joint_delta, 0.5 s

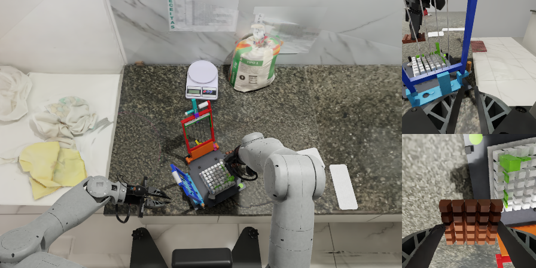R joints 38 -89 -87 -95 -20 -12 -7, 504 -163 99, 32 10 -94, -32 95 0, 68. L joints 21 -21 17 -95 -57 -22 -51, 330 110 112, -3 -92 -38, -100 4 0, 19. Camera 8 12 1236, 47 -2 -88, -2 -100 2

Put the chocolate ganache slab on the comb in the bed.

R526451554429505539525493 L500500500500500500500501
